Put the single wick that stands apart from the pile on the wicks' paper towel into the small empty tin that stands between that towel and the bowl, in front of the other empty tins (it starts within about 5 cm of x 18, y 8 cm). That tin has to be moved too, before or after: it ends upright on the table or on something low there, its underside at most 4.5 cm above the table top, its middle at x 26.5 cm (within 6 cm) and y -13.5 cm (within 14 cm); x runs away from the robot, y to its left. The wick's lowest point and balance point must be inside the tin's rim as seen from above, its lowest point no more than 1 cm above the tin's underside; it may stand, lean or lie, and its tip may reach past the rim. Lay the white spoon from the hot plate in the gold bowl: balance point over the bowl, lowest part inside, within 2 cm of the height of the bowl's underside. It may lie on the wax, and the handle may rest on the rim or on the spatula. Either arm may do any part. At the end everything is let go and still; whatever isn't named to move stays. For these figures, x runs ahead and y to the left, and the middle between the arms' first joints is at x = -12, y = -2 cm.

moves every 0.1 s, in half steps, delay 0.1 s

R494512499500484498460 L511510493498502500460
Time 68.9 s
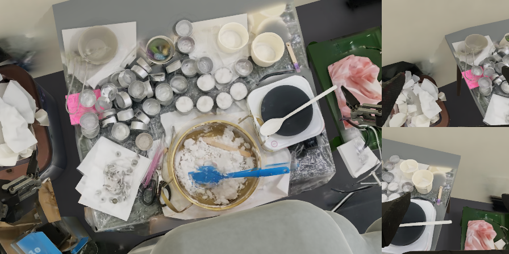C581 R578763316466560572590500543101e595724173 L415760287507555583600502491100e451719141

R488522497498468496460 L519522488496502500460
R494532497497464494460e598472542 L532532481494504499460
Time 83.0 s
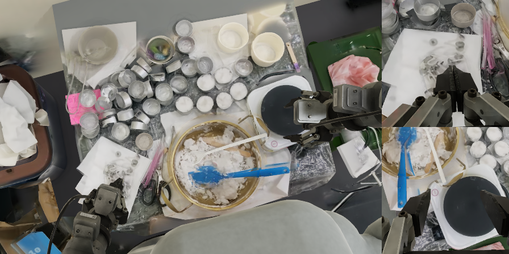C581 R546785298453588505504496600060e648672256 L459814275519577561596499471001e443720144

L508476537
L510484537
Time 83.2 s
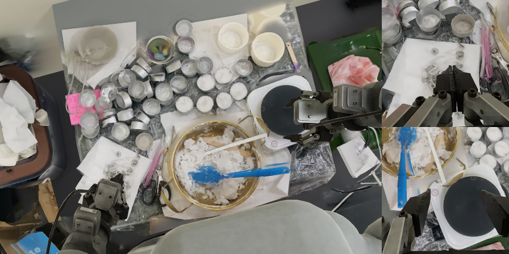C581 R546785298453588505504496600060e648672256 L460811278519577561596499471001e443721144

L509486529
L506492519
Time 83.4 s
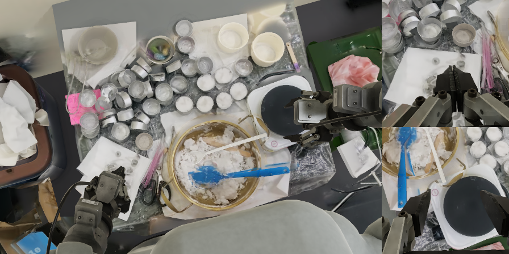C581 R546785298453588505504496600060e648672256 L460810281519576562596499471001e443724146

L506496517
L507500515
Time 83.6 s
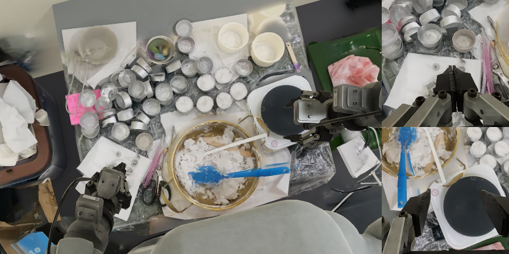C581 R546785298453588505504496600060e648672256 L461809282520576562596499471001e443725147

L505500515
L503502514
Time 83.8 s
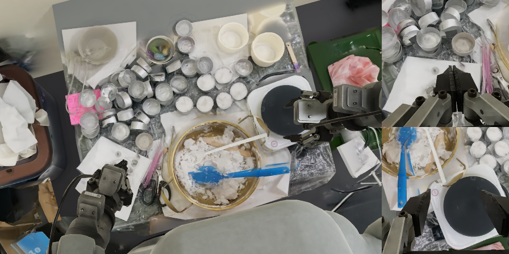C581 R546785298453588505504496600060e648672256 L462809284520576562596499471001e443727148

L503502514
L503502514
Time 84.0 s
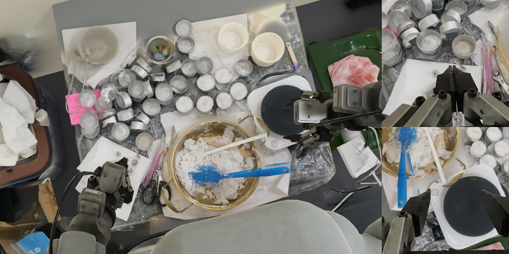C581 R546785298453588505504496600060e648672256 L462809285520576562596499471001e443728149

L503502510
L501500506
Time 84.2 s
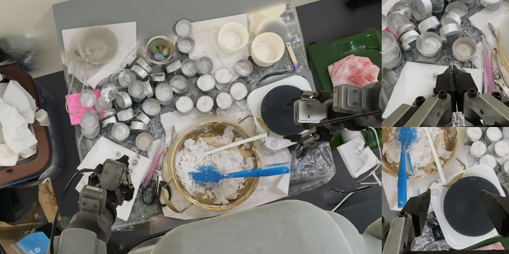C581 R546785298453588505504496600060e648672256 L462809286520576562596499471001e443729150

hold
hold
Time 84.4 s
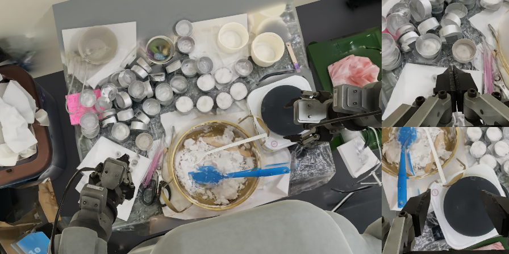C581 R546785298453588505504496600060e648672256 L463809287520576562596499471001e444730151

hold
L514500517502498500500
L531500533504496500500
L540504538506498499500
